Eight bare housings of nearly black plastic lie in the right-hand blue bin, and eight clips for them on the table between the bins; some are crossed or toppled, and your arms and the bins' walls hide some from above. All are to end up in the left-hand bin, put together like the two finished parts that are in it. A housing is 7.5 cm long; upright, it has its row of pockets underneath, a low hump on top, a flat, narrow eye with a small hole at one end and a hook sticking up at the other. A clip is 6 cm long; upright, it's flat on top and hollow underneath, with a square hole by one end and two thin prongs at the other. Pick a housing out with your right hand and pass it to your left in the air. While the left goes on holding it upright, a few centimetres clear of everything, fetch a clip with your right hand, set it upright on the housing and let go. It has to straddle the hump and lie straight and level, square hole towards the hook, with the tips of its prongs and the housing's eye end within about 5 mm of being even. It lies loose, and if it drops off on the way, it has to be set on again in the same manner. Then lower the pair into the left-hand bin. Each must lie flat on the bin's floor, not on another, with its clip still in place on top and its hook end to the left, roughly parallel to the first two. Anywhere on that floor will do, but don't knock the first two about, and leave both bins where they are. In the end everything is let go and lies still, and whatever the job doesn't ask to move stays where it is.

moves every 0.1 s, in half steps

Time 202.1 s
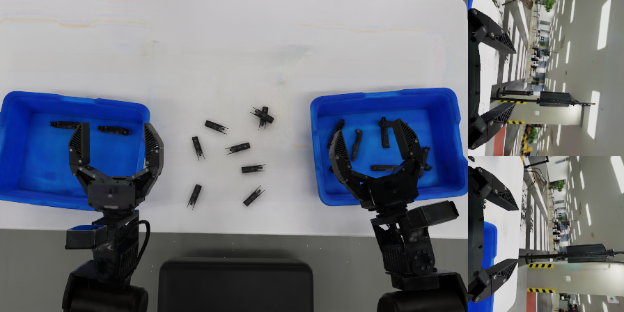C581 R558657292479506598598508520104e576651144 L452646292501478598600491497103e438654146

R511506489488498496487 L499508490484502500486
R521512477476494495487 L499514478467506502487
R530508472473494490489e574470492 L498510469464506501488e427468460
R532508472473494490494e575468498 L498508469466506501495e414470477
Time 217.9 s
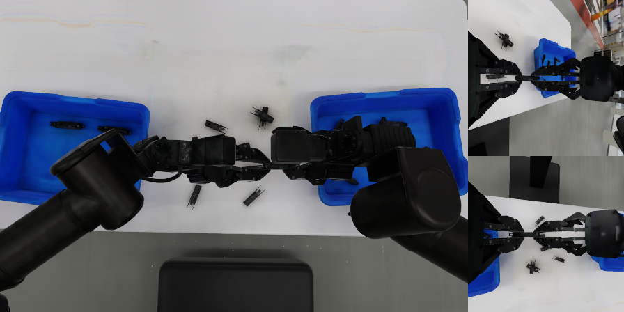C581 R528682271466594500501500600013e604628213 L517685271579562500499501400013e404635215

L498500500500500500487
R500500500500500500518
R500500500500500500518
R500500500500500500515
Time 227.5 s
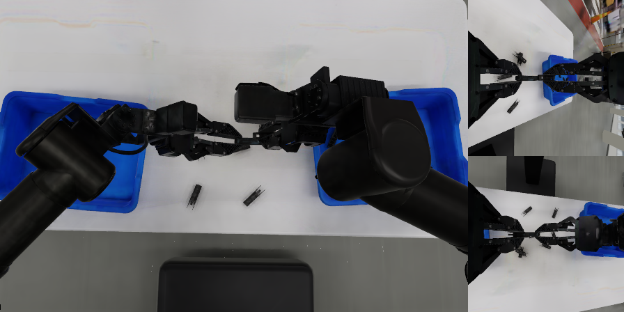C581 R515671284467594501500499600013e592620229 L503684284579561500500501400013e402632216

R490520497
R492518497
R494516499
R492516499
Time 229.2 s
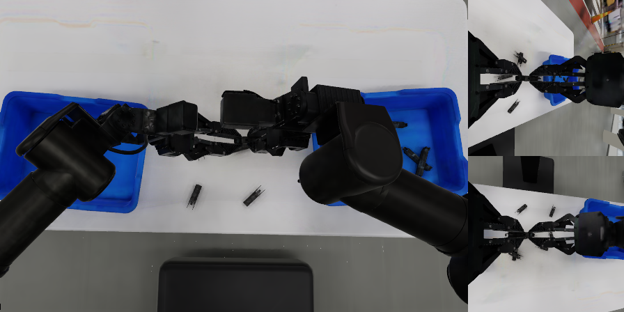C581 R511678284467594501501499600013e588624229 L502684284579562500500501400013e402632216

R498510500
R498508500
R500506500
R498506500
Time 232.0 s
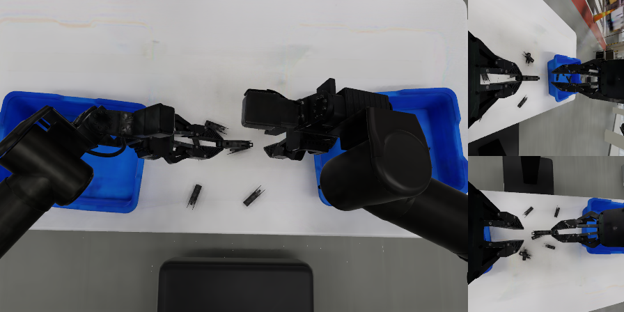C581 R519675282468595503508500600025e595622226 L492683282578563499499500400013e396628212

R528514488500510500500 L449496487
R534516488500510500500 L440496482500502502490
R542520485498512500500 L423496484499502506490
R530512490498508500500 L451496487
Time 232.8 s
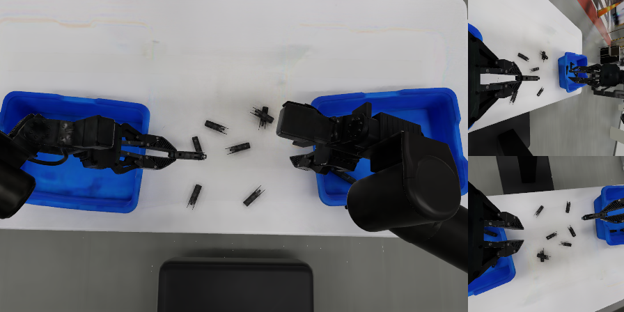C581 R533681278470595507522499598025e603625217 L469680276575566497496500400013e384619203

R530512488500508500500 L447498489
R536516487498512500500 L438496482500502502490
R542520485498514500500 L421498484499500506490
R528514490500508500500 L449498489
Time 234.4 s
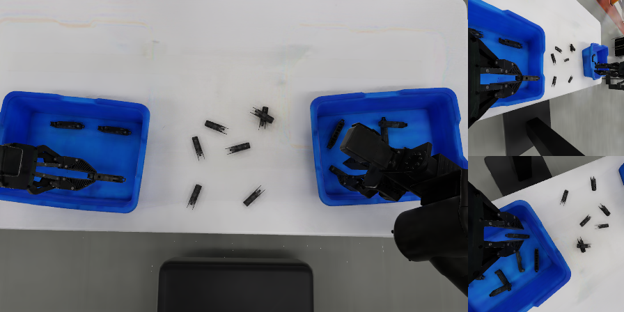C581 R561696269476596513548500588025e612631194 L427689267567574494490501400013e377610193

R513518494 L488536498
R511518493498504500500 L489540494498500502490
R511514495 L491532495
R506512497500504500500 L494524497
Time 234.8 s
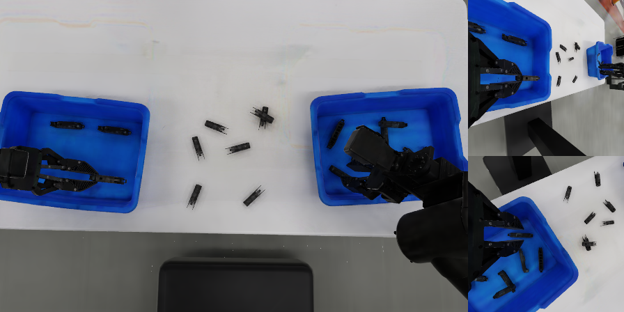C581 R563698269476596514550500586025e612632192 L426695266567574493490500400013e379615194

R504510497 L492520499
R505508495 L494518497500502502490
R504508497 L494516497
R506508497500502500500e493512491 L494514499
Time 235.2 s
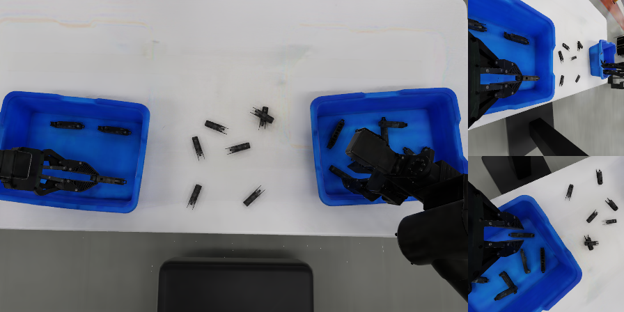C581 R565700268477596514551500586025e612633190 L425699266567574493489500401013e380617195

R506508497e491512491 L494516499
R501506496 L496512497
L498506498
L496502497
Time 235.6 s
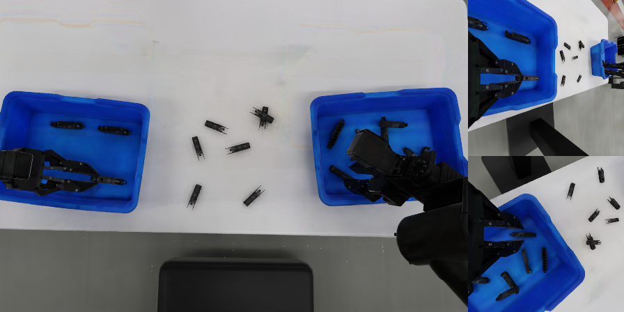C581 R565701268477596514552500586025e611634189 L425700266566574493489500401013e380618195

L498502498
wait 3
L498508500
L498514500
L500512498
L500510500
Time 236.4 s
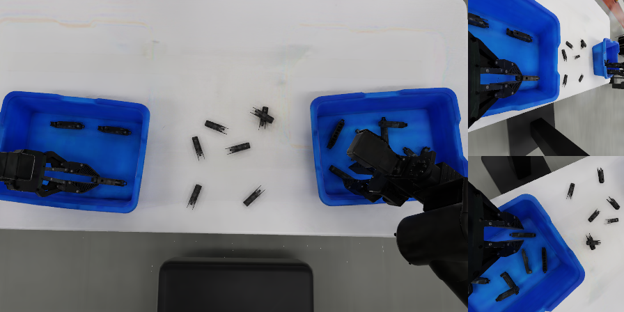C581 R565701268476596514552500586025e611634189 L424702265566575493489500401013e381619196

L500512500
L502512500
L502510502
L502512502
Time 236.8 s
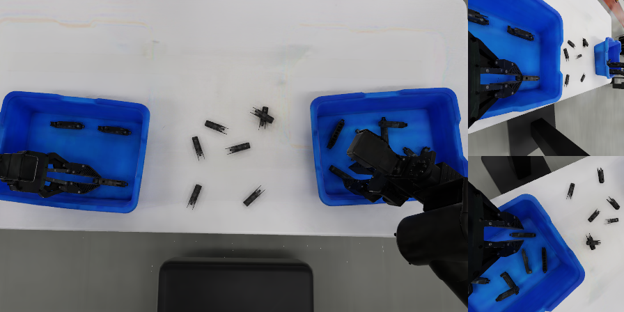C581 R565701268476596514552500586025e611634189 L424705265566575493489500401013e382620196

L502510502
L502508502
L501506504
L502506502
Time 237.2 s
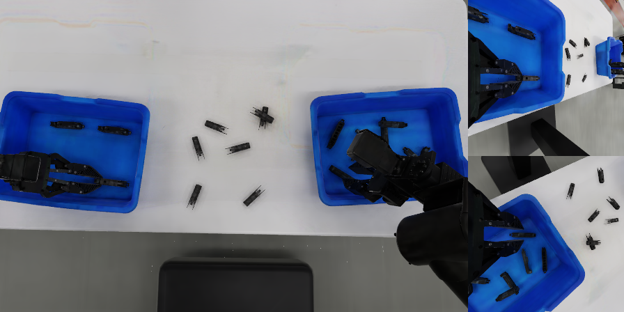C581 R565701268476596514552500586025e611634189 L424707265566575493489500401013e383622197

L502504502
L500504502
L502504502
L502506502
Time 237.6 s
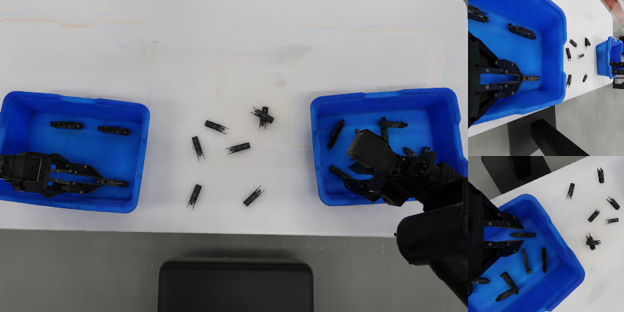C581 R565701268476596514552500586025e611634189 L424708265566575493489500401013e383622197

L502506502
L500500500
L500500500
hold
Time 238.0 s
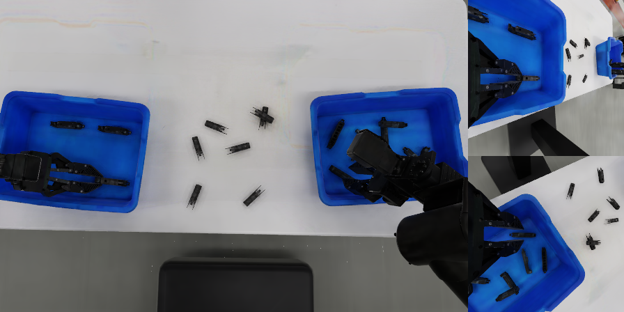C581 R565701268476596514552500586025e611635189 L424708266566574493489500401013e384622197

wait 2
R500518502500502500500 L500498500500500500509
R499534504 L500496500
R498536500 L500496500501500504500
R500528498 L500498500501500508500
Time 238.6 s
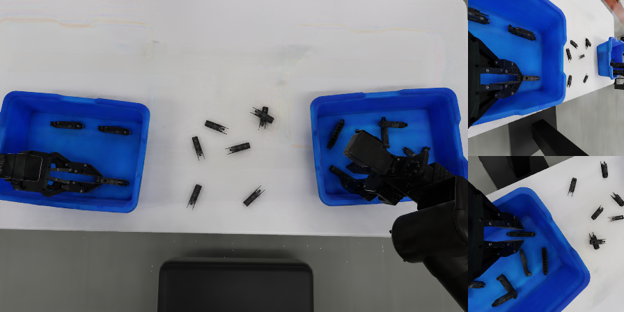C581 R565706269476596515552500585025e609636188 L424707266565576493490500401014e383621196

R500520498 L500498498502502516500
R500516498 L502500498503500521500
R500508498 L504498499505502527500
L505502495502502533500
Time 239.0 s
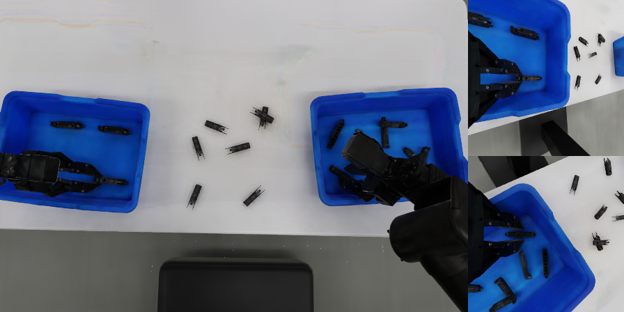C581 R565708268476596514552500585025e609637187 L423708266550587495490500400014e379616194

R500500500500500500476 L506500497504502533500
R500500500500500500476 L508498499504502533500
R500500500500500500484 L508498499504502533500
R500500502500500500488 L508498499504502533500
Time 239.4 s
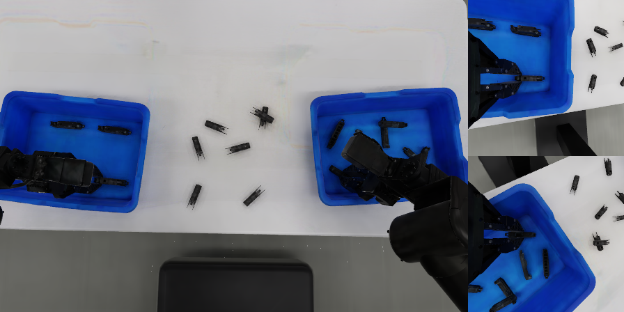C581 R565709268476596514552500585013e609637187 L422709266526596497490500401014e378613194

R500500500500500500488 L508500499504502529500
R500500500500500500488 L512500498503502523500
L510500497502502516500
L508498499501502510500
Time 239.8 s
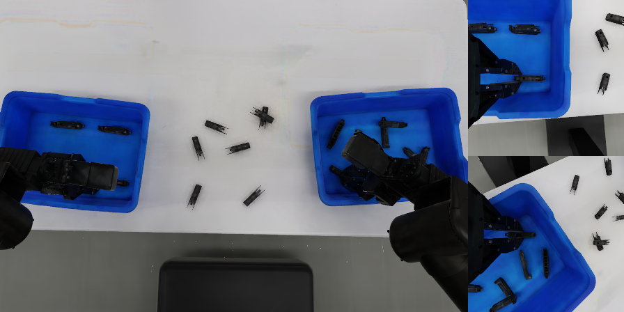C581 R565709268477596514553500585013e609637187 L423709266510599499489500401014e379615196

L504498501501500504514
hold
hold
L500500498500500500493
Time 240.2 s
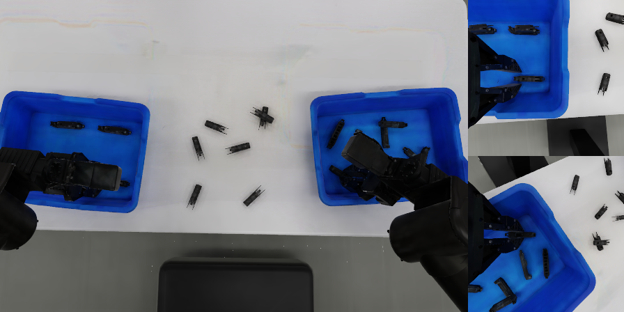C581 R565709268477596514553500585013e609637187 L423709266509600500489501401027e380615196

L500500498500500500490
L500500500500500500492
hold
hold
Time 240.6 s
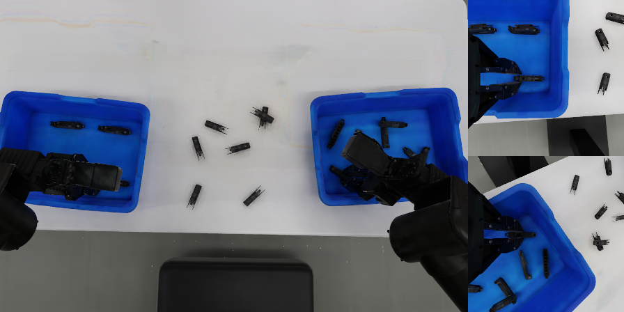C581 R565709268476596514553500585013e609637188 L423709266509600500489501401017e380615196

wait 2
R498474502 L500490500
R496450501 L500480500
R489432509502496500490 L500472502
R483428508502492500490 L500470502
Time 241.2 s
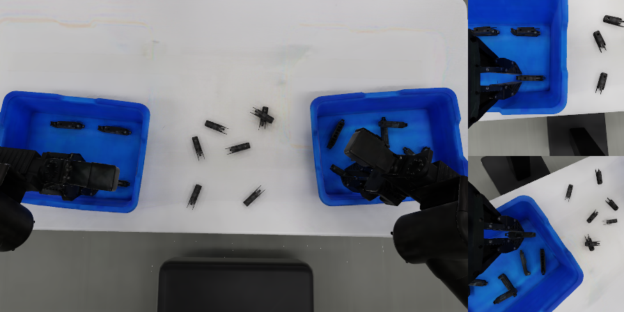C581 R563701268476596513552501586013e610635190 L423706265509600499489500401017e379614196

R485440510502492498490 L500474502
R474438513502492498490 L500466502
R458430513500490500490 L500454500
R445442519502490500490 L526454516500502488514
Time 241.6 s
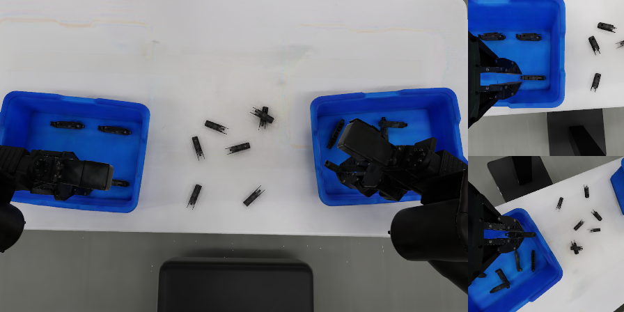C581 R556687269475596512546501589013e611630199 L424698266511599499489500401019e378611196

R441464522504492499490e473498555 L555464527497504477514
R442480514502492500490e470506546 L555474529497504477511
R438490514500492500490 L553474529497504475500
R435494518500494500490 L555472529497506473500
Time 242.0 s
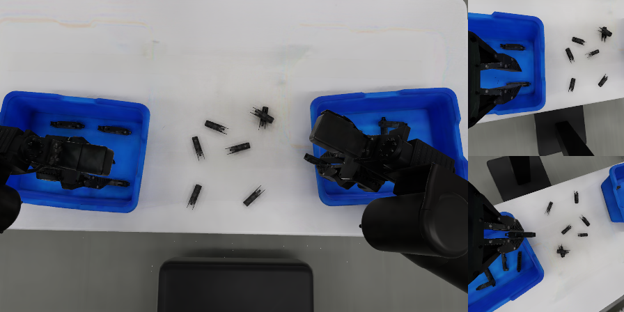C581 R544683272475596511541500591013e605630209 L435693271528596495485499401031e380614199

R431496517500494500490 L553474529499504476500
R433496517500494500490 L553474529497504477500
R431496519500492500490 L557472528495506475500
R433498517500494500490 L557472530497504475500
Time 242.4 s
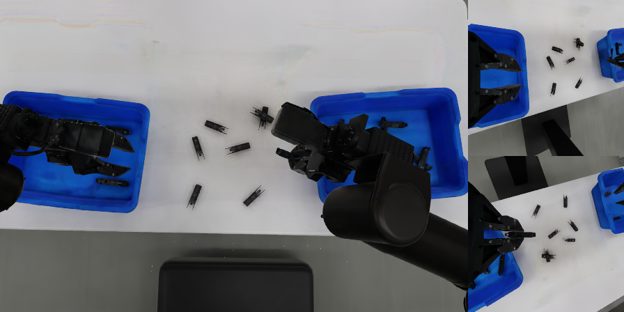C581 R532683275474596510537501593013e597631217 L445688275542590492482500402031e383618204

R433498517500494500490 L553474529497504475500e531532524
R427502515500494500490 L557472530495504473500e537534527
R433498517502494498490 L555474527495504475500
R432500513500494500490 L553472529495504475500
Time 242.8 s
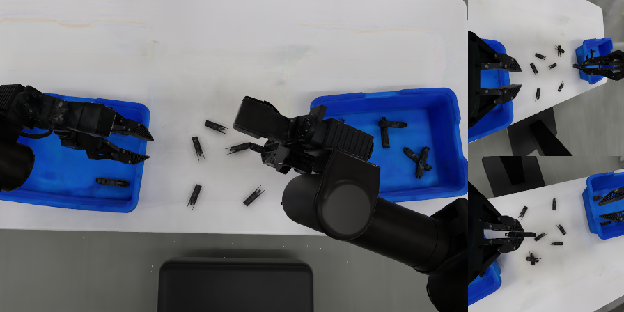C581 R517682279474596509533500594013e584633224 L458683281558580487478500402031e391624210

R431498517500494500490 L557470530495504475500
R433496517500494500490 L553474529495504475500
R433496517500494500490 L555472527493504475500
R433498517500494500490 L553472529493504477500
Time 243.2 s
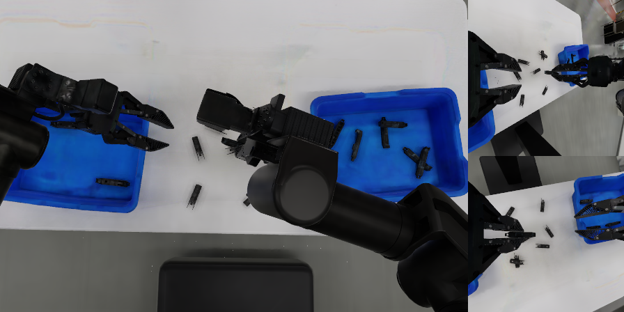C581 R503682282473596508529500596013e573632229 L469677286571568481475500403031e399628216

R440498514500494500490 L549474527495504479500
R460498511e471484518 L532482518498502486500
R483498506e492486513 L524502505499500494500
R499494506 L523512497
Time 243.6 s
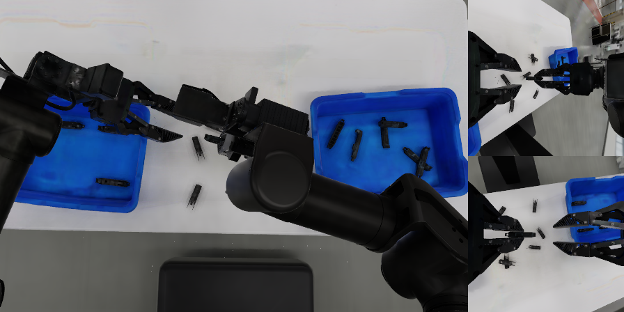C581 R496682283473596507527500596013e567630232 L476675289576561480474500403031e404630220

L525518493e502498502
L521518493e499496504
L513512494
L511508495
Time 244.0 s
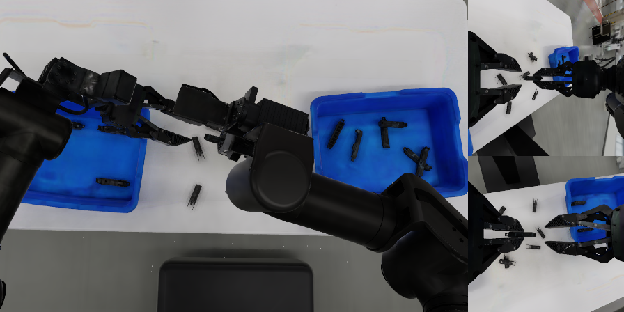C581 R496682283473596507527500596013e567630232 L479678288576562479474500403031e405630221

L513506496
L515510494
L515510496
L511508495
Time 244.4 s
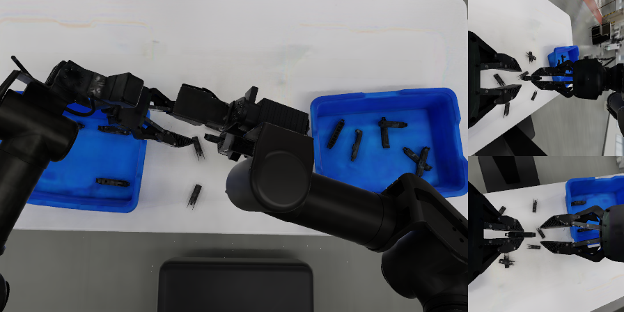C581 R496682283473596507527500596013e567630232 L482680287576561479474500403031e406630221

L504504497
hold
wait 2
L510510497
L521518495502502502500
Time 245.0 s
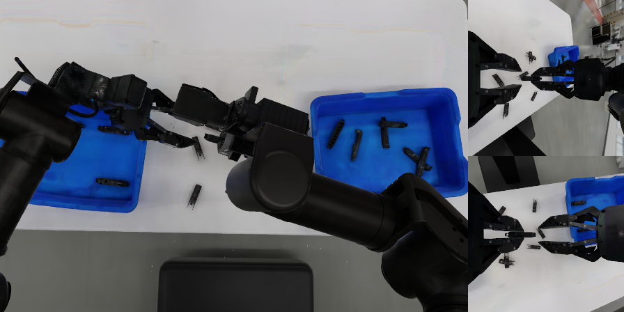C581 R496682283473596507527500596013e567630232 L483681287576562480474500404031e406631221

L525518491
L521514493
L515510494
L511508495
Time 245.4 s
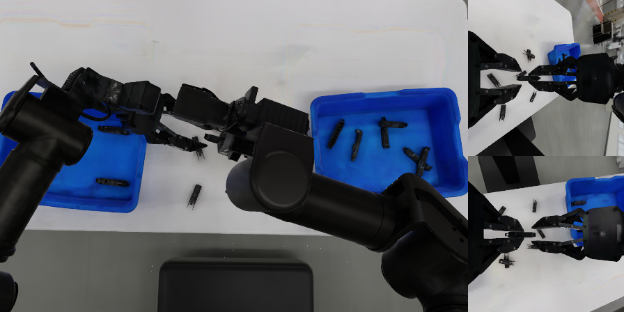C581 R496682283473596507527500596013e567630232 L487684286576562479473501404031e408632221

L504504499
L502502498
L500502500500500500469
L502502500500500500469
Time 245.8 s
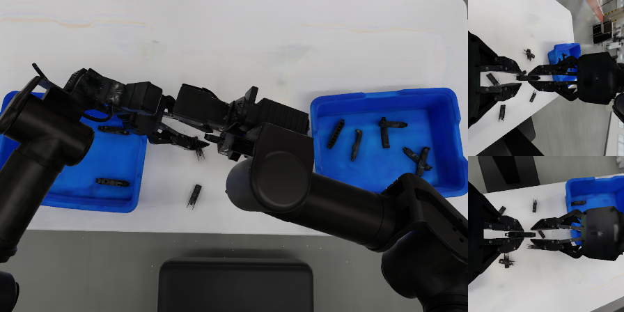C581 R496682283473596507527500596013e567630232 L487684286576562479473500404018e408632221

L502500500500500500478
L502500500500500500487
L500500500500500500487
L500500500500500500487
R500500500500498500518
R500500500500498500518
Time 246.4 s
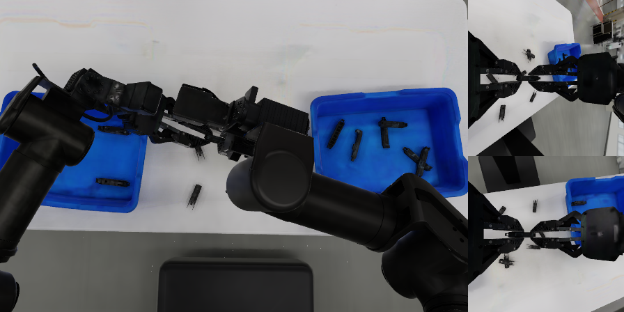C581 R496682283473596507526500596019e567630232 L487684286575562479473500404013e408632221

R500500500500500500515
R500500500500500500506
hold
hold
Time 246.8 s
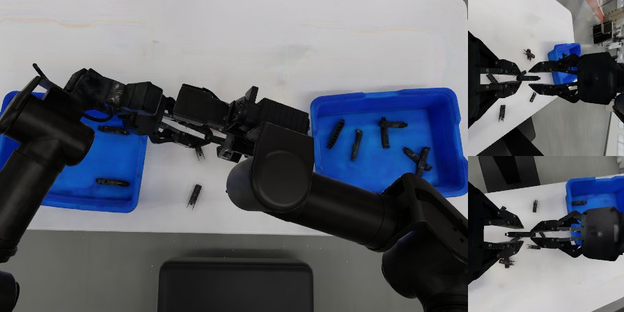C581 R496682283473596507526500596029e567630232 L487684286575562479473500404013e408632221

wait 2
R502490498
R504478497
R510462497
R512456498
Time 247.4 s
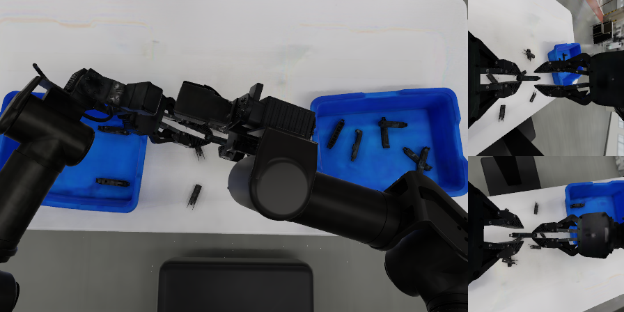C581 R497677283473596507526501597029e568629233 L487684286575562479473500404013e408632221

R508474501 L470500500
R502494502 L441498500
L445500503
R492526515502504502500 L458500500
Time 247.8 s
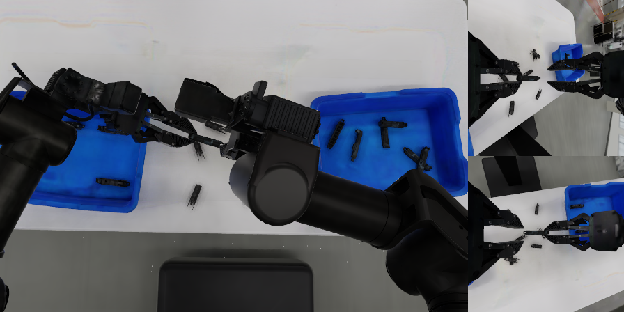C581 R498675284473596508527499596029e567629233 L479684286575562479473501404013e405631219

R484550530501506504500 L454500498
R478564525497508506500 L443500501
R478562527499510506500e466526479 L443500501
R478560529499508506500e466522483 L445500501498498498490
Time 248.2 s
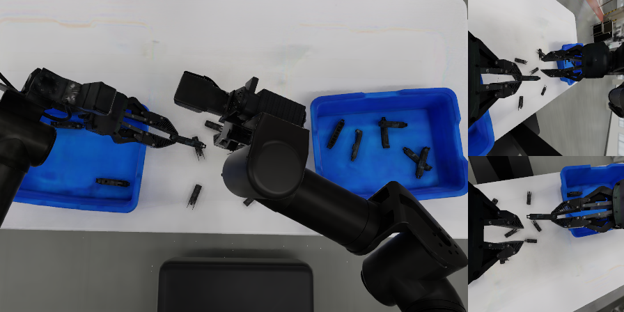C581 R494686291471595511531499595029e561635229 L468684286575562479473501404013e402630218

R482554528499506504500 L449500501
R486538514497506504500 L467500502
R491534507 L486500500
R490532511500502502500
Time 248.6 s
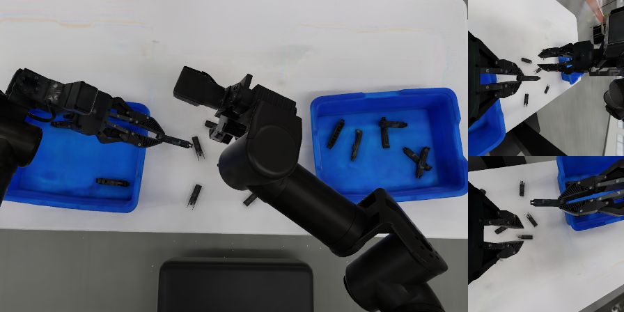C581 R492693295470595512534499594029e556638226 L463684286576562479474500404013e401629218

R493532507
R494526503500504502500 Le493488505
R496522503 Le491488505
R494520501e503496504
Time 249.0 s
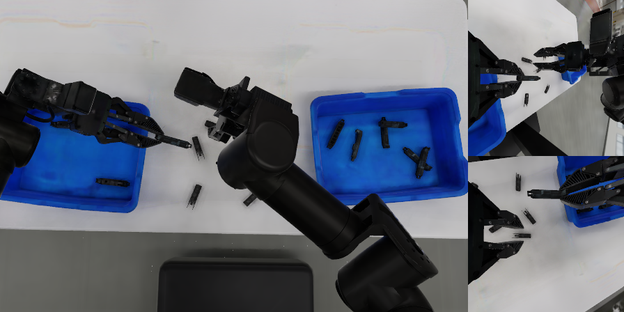C581 R491698296469594513536499593029e553639225 L462684286576562479474500404013e400628218

R496516503e505492509
R501512508
R499514504500502500500
R496512501
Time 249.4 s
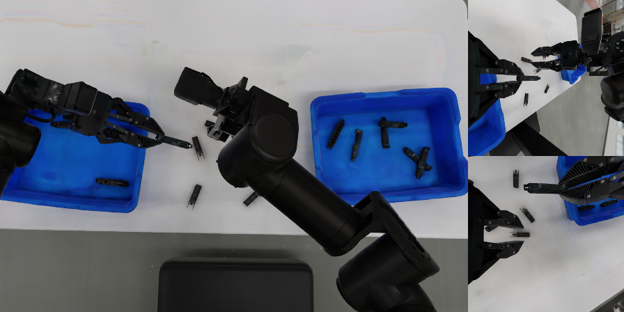C581 R490701298469594513536499593029e553638226 L463684286576562479473500404013e400628218

R496508499
R496504497e506498503
Re508496503
hold
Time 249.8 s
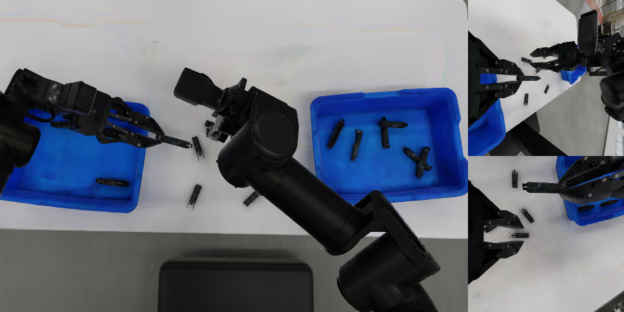C581 R490702297469594513537500593029e554638226 L463684286576562479474500404013e400627218

hold
hold
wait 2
R502518500
R506534503
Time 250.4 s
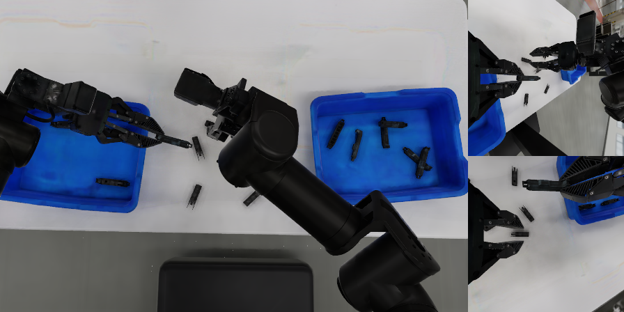C581 R490703298469594513536499593029e554638226 L463684286576561479474500404013e400627218

R504536499
R500528498
R496518499e509496505
R498514498e513492510
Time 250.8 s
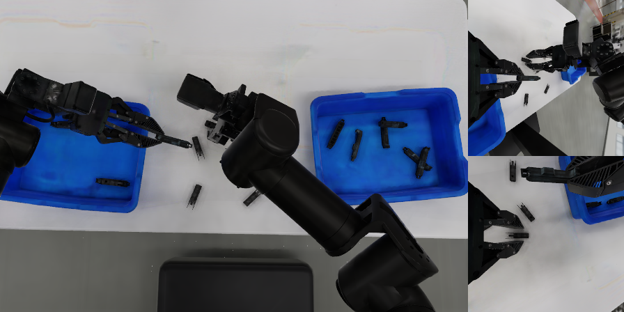C581 R490709297468594512537500593029e553639225 L463684286576561479474500404013e400627218

R505504505
R504500503
R502500502500500500471
R502500502500500500471
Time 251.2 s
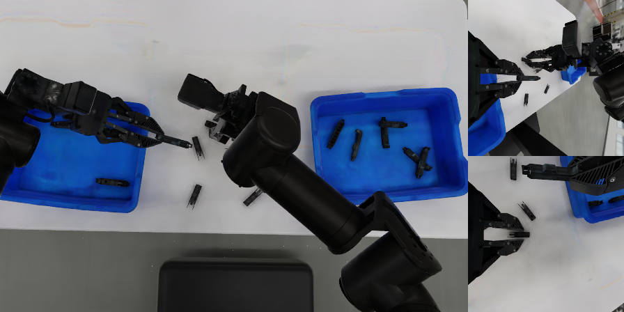C581 R490709298469594513537500593017e554638226 L463684286576561479474500404013e400627218

R502500502500500500479
R500500502500500500488
R500500500500500500488
R500500500500500500488
R500480498
R502462498
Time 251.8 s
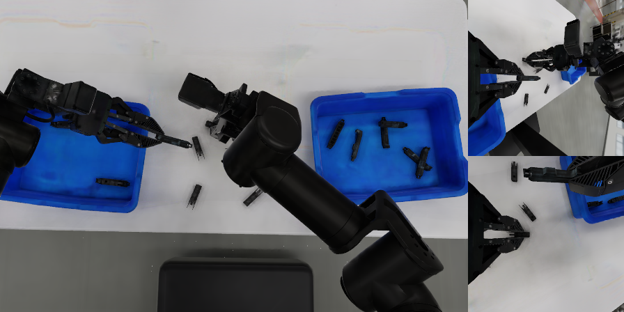C581 R491707297469594512537500593013e556637227 L463684286576561479474500404013e400627218

R507442491502496500490
R515434480502494500490 Le495490505
R512450483 Le495488505
R512450483502496498490
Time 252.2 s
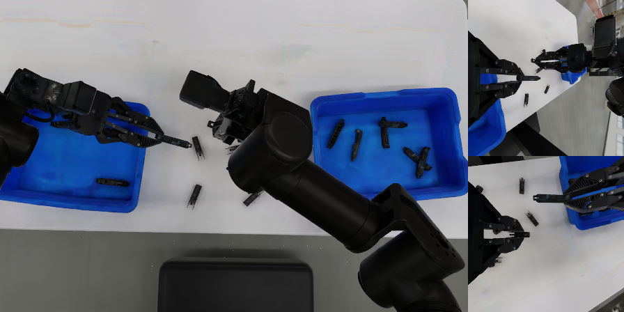C581 R493696294468594511534500594013e562635229 L462684286576562479474500404013e399626218

R516442474500494498490e540474519
R515440480502494498490e540472519
R516444484502494498490 L531500498
R513448478 L561500500
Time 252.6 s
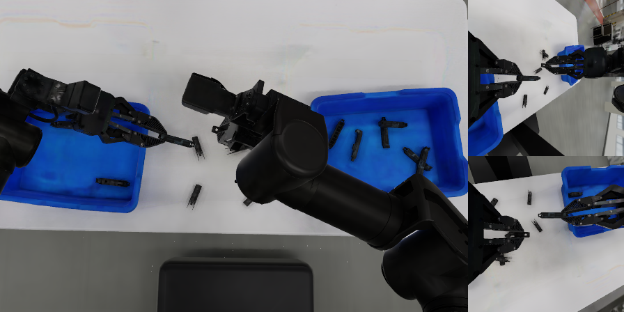C581 R496685289469594510531500595013e568631232 L466684286576562480474500403013e400626219

R515446478502496500490 L579498498
R508462483 L555498497
R510462485500496498490 L553498499
R513458480498494498490 L556500501
